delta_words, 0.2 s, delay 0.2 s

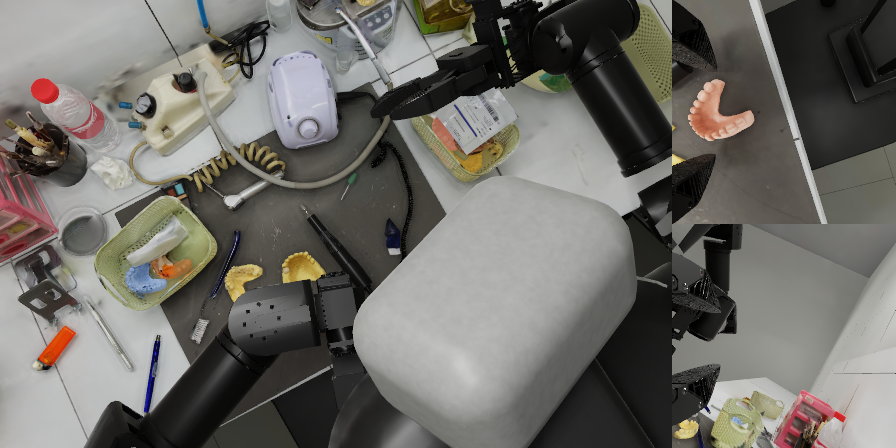R 66 815 280, -84 -18 -51, -39 86 34, 53. L 4 1046 23, 0 100 0, -99 0 -16, 80. Camera 1064, 0 99 16, 100 0 0

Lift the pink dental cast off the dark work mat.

R right 0 tipaway 0 close 1 L right 2 down 7 near 1 tipaway 0 close 1
